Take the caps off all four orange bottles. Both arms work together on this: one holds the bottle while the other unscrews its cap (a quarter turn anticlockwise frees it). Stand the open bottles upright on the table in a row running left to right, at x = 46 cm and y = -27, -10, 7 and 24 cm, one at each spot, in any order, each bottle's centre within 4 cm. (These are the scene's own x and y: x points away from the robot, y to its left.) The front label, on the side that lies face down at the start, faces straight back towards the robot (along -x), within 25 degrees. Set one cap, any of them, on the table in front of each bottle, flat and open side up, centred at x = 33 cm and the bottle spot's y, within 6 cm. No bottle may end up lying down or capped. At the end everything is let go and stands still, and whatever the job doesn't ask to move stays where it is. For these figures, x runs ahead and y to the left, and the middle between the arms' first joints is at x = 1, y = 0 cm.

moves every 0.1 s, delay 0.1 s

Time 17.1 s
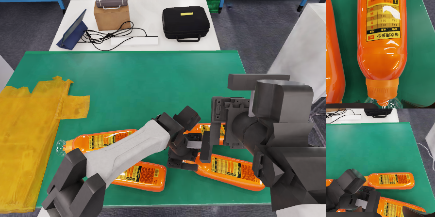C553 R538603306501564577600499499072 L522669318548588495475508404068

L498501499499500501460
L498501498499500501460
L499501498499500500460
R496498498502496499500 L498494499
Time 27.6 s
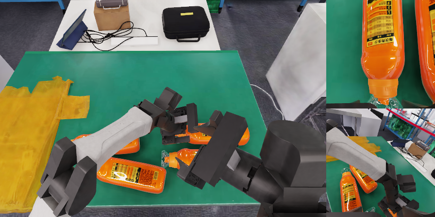C553 R514597294430535563554468578072 L515666344557580520501524403074

L497511497
L497510497
L498507497
L499503499
hold
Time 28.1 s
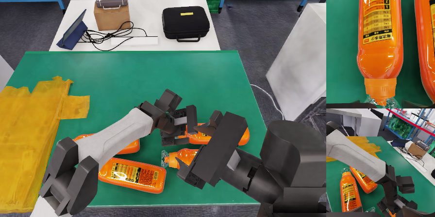C553 R514597294430535563554468578072 L515668343556581519500523403074

hold
L500502499
L501503500
L501503500
L501503500
L501500500500499499460
L502497501501499499460
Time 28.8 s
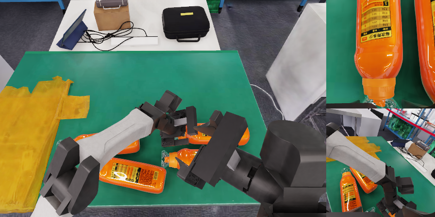C553 R514597294430535563554468578072 L515670343556581518500522402067

L502497501501499499460
L502497500500499499460
L502497500500499499460
L501497500500499499460
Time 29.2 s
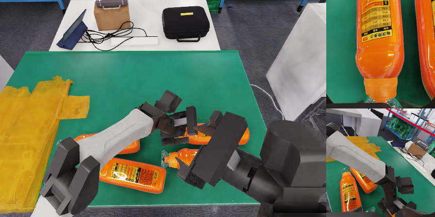C553 R514597294430535563554468578072 L515670343556581519500522402060

R498500500501499500500 L502491501
R497500500502497500500 L502485501
R493500499504493499500 L500467498499499499490
R489499498507489498500 L497449496498497498490
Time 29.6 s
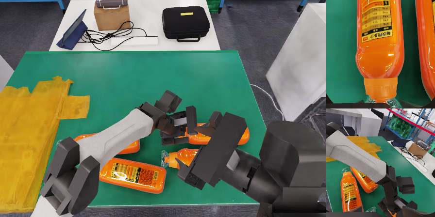C553 R513597293430535562553468578072 L515670343555581518501521402060

R484499497510484498500 L489430486491490495490
R480499496513480497500 L482414478485484491490
R477500495514477497500 L474402470480477487490
R476499495515476497500 L470400464477473484490
